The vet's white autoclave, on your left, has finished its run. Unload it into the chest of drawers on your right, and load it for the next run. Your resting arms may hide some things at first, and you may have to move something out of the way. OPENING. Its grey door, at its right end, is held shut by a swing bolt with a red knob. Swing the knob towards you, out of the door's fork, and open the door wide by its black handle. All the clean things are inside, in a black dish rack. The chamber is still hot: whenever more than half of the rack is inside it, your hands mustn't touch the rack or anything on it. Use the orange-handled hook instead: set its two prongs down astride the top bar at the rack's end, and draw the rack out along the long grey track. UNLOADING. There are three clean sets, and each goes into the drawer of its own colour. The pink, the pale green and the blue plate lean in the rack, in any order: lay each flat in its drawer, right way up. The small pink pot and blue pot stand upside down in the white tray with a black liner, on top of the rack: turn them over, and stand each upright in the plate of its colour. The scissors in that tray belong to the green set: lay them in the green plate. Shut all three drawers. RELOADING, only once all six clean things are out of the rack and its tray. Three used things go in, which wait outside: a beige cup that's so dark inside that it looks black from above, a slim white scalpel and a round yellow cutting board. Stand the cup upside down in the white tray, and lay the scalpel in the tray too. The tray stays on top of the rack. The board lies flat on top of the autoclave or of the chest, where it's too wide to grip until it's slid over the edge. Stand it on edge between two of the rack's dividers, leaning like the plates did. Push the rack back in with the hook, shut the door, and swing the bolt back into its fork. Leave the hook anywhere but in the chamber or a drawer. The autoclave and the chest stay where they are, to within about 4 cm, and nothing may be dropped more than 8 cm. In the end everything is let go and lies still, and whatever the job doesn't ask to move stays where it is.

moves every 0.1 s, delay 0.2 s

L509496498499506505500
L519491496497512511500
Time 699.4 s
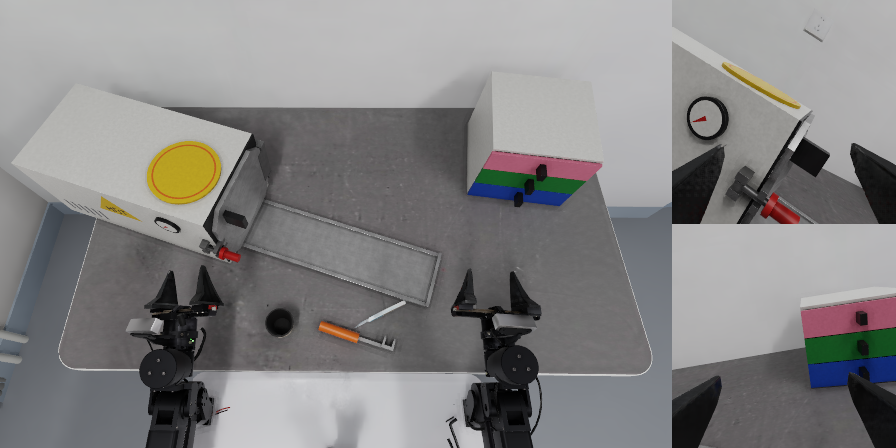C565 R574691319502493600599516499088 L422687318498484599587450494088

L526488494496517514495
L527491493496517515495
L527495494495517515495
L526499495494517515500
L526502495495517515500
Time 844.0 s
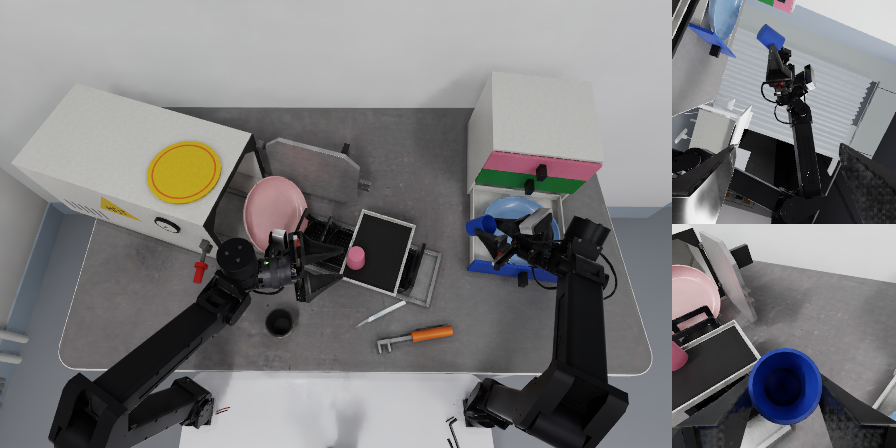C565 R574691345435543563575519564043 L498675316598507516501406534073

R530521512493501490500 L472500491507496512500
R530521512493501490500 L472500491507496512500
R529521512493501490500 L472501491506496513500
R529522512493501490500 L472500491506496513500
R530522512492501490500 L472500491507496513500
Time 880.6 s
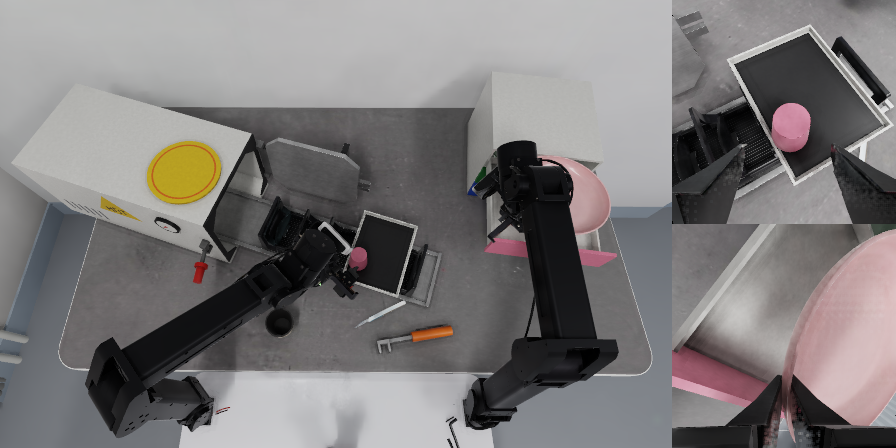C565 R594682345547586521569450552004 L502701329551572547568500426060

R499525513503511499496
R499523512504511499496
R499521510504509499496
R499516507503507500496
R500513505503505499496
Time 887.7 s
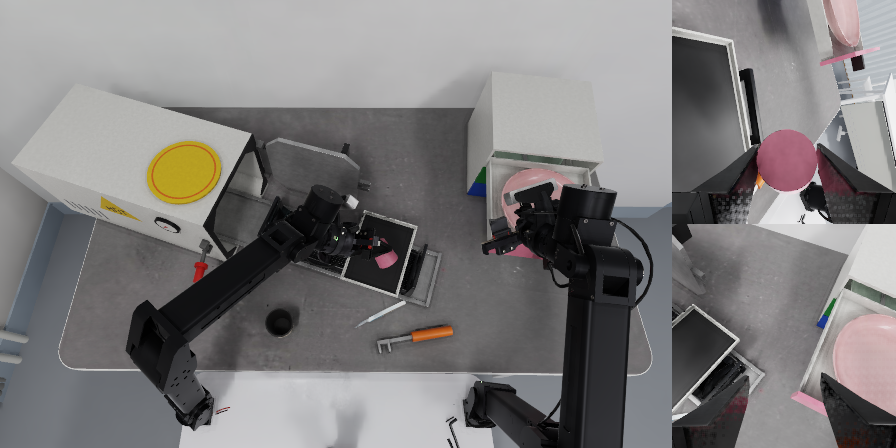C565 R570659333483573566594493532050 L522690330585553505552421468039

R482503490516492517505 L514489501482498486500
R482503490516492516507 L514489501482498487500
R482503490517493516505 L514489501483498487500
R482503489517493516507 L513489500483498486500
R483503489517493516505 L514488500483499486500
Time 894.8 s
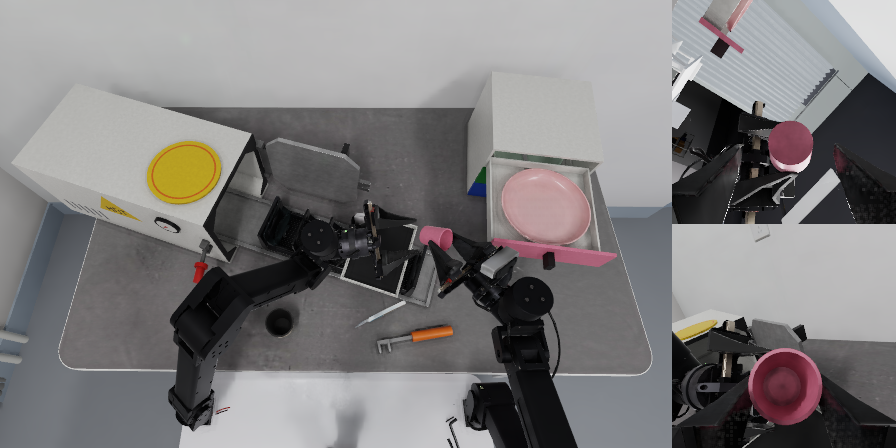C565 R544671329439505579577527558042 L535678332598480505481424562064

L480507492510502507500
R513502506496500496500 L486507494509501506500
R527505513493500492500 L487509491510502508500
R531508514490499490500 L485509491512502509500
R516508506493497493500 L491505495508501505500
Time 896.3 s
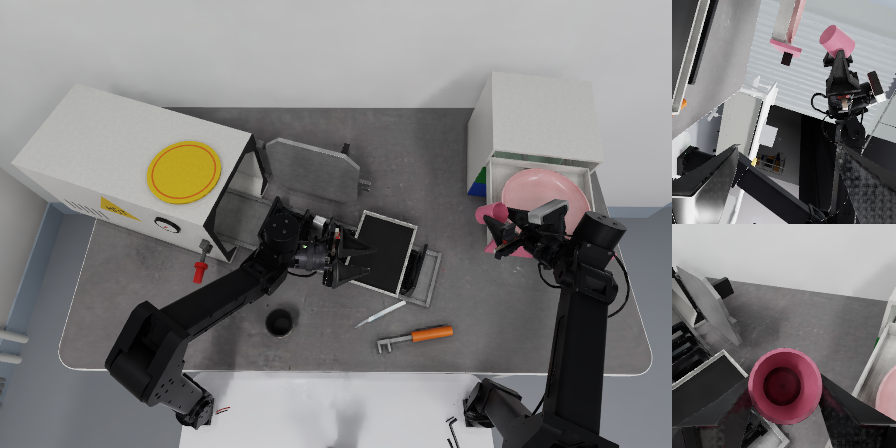C565 R575676345448543574585517550043 L514688322599512497513404526068

R517508505493499494500 L490507494508502506500
R517508506493499494500 L489506494508501506505
R525506511491499492500 L486507494510501507505
R531509513490499491500 L484508493512501508500
R532511511489499491500 L483510492513501509500
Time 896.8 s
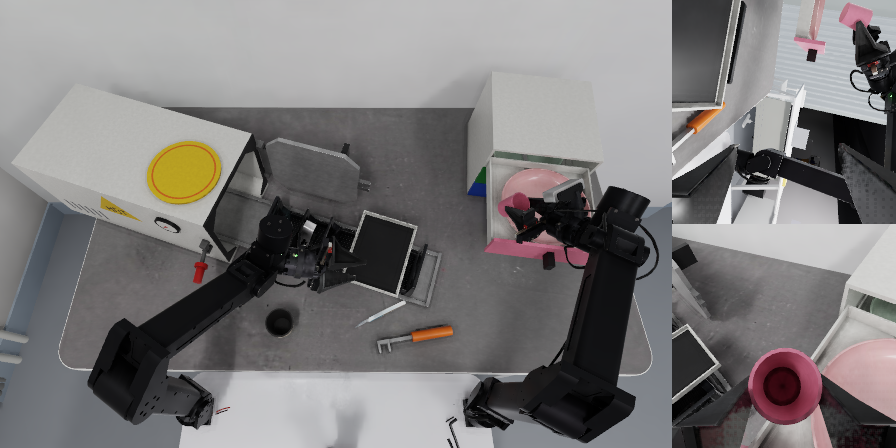C565 R588678351456559567587510548043 L508692319597525496525404512072

R531510512489499491500 L483511492513501509500
R531510512489499491500 L483510492512501509500
R529516511489499492500 L481511492513502510500
R527522510489499492500 L479512491514502511500
R519520506491499495500 L483510492512501509500
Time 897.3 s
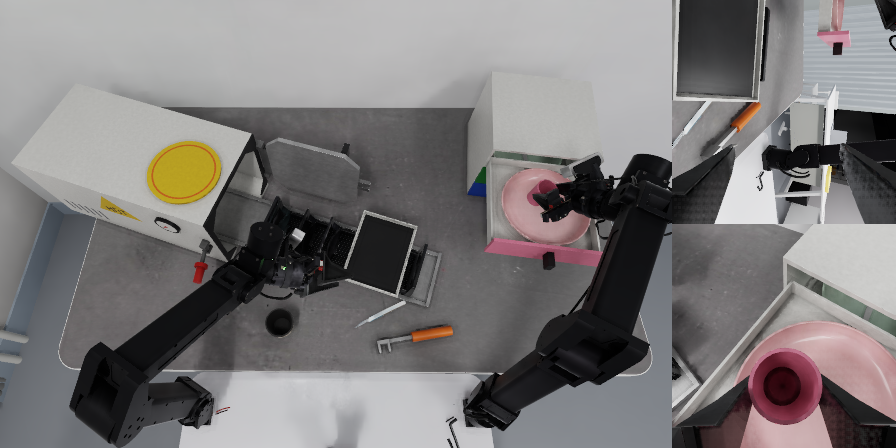C565 R605681359468575558588502547043 L500696315593538500538408494073

R508525502495499498500 L482511492513502510505
R501532499 L478512491516502512505
R499529500 L475514489517502513500
R499519502 L475514489517502513500
R498508502 L474514489518502514500
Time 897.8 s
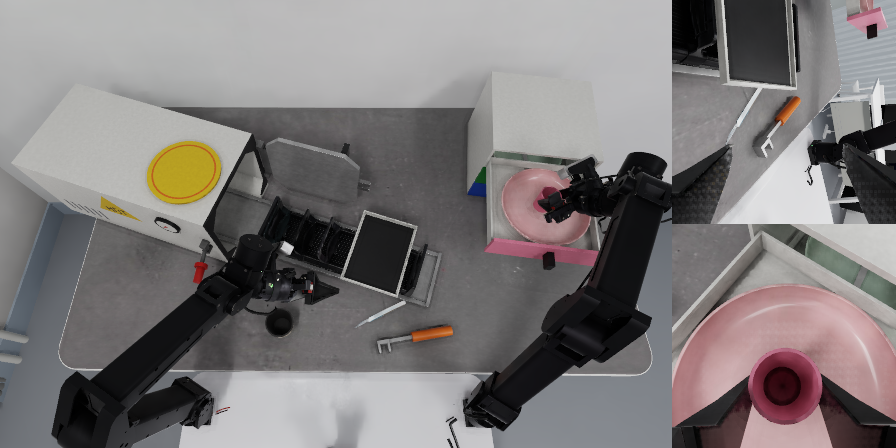C565 R612694361473582550588500547043 L491702310585552507552419474077

R498503501 L474514489518502514500
R497501500 L475514489518503514505
R497501499 L475514489517503514505
R497501499 L475514489517503514500
R497501499 L475514489517502513500
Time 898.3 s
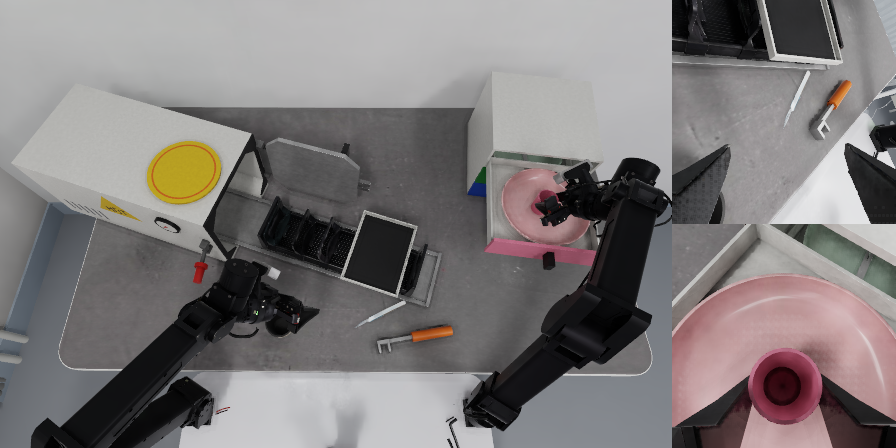C565 R613697362474582551588499547043 L479709304573565521566442453080

R497501499 L475513489517502513500
R497501499 L475513490517502514500
R498500499 L476511491516502513505
L479510492514502511505
L483508494511501509500
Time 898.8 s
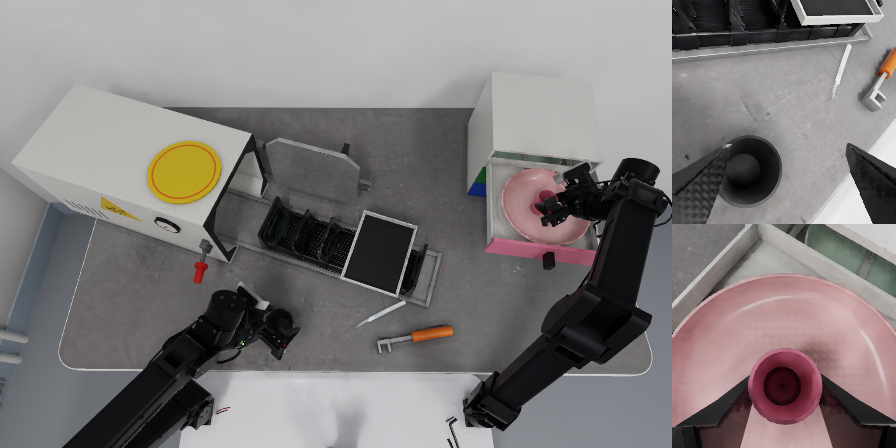C565 R612697362473582551588499547043 L468715299559571537573471439083

L490504496507501505500
L492502497506500504500
L492502497506501504500
L491503497505500505500
L492503497505500504500
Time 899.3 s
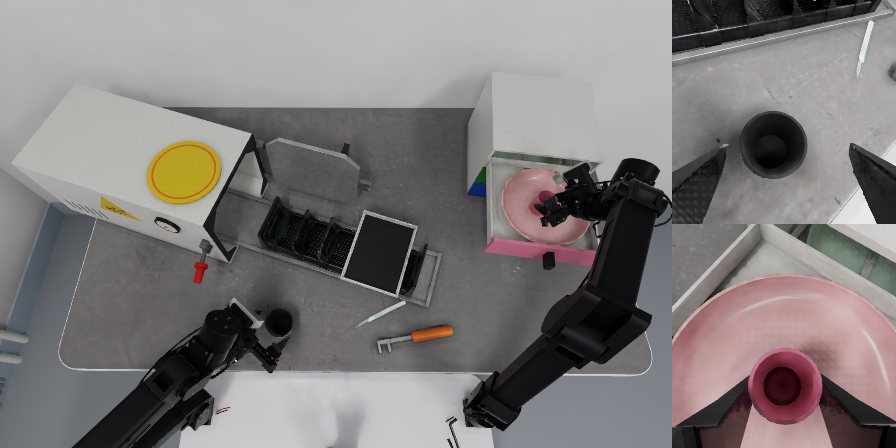C565 R612697362473582551588500547043 L462719296552572546574488434086

L493503497505500503500
L493503497505500503500
L493502497505500503500
L495500499503500502500
L497499500
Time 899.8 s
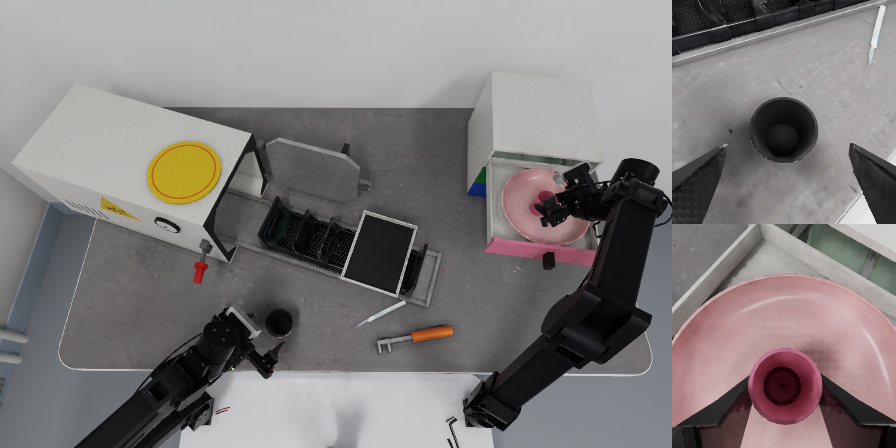C565 R612697362473582550588500547043 L459721294548571551574498433086

hold
hold
hold
hold
hold
hold
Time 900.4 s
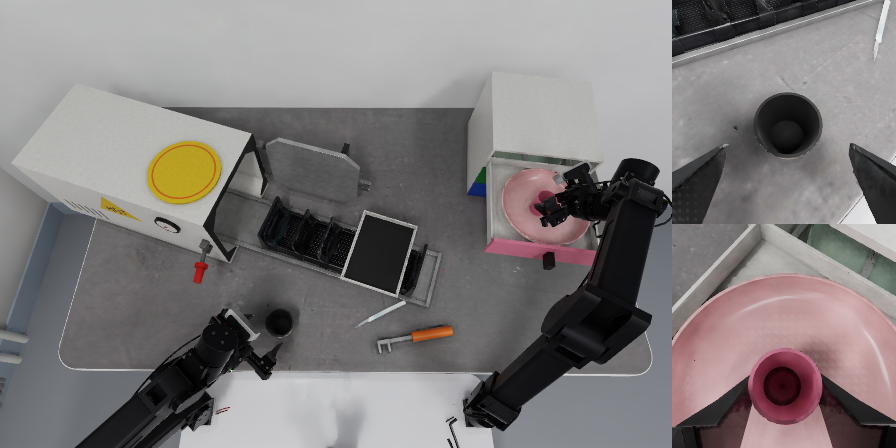C565 R612697362473582550588500547043 L458721294547571552574500433086

hold
R500500500499500500520
R500500500499500500520
R500501500500500500512
R500502500
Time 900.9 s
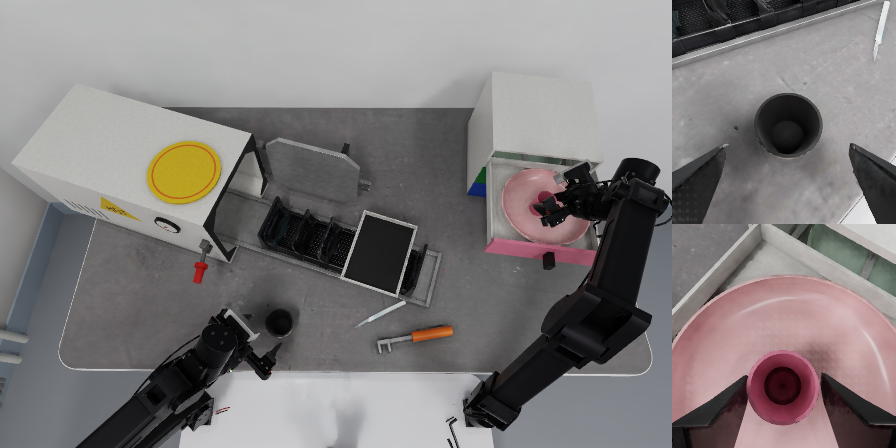C565 R612696361473582550588500547055 L458721294547571552574500433086

hold
hold
hold
R502480496
R503460492
R498463479500503500500
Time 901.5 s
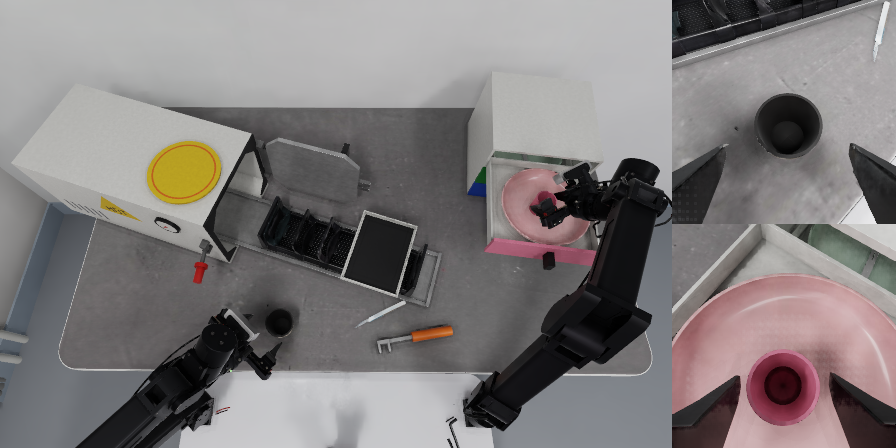C565 R612696362473582550588500548061 L458721294547571552574500433086

R493478468499505502500
R493487472500505502500
R492493472502507502500
R490500468503509502500
R491500470504510501500
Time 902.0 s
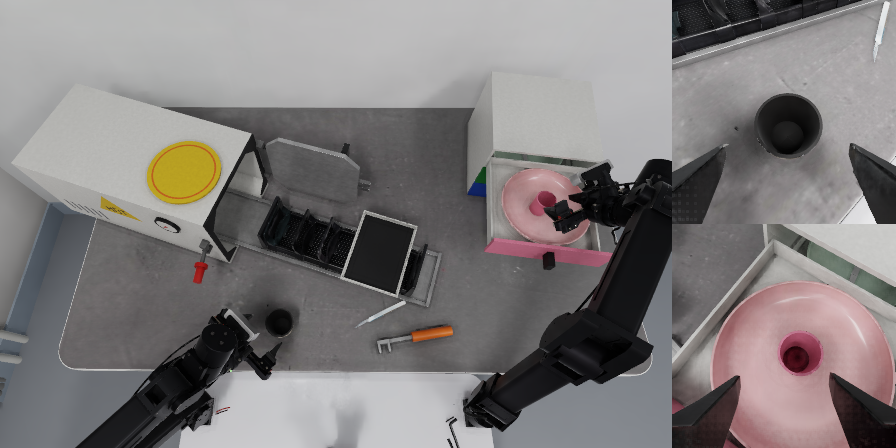C565 R611683351476581553590499543061 L458721294547571552574500433086

R494500471506513501494
R497503469507516502494
R499502470508518502492
R500502473508518501495
R500501476507517501494
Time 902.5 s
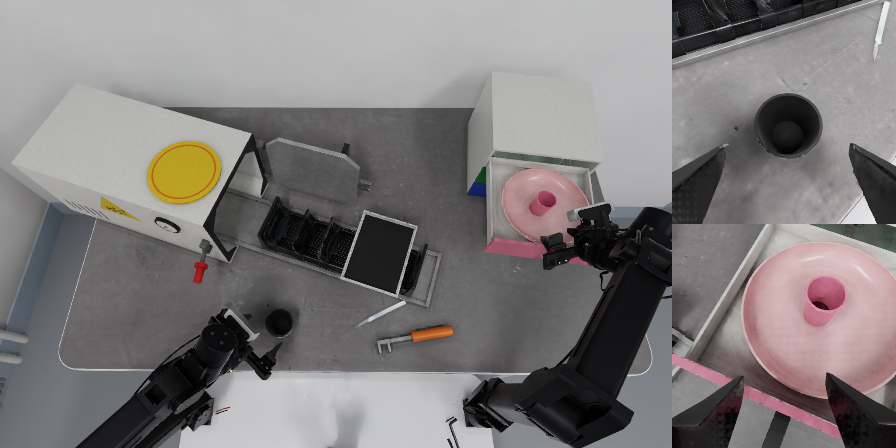C565 R607685334486577562597499524055 L458721294547571552574500433086

R501501480506515501500
R502501483505513501500
R502500491503508500500
R502499493503507500500
R502500491503507500500
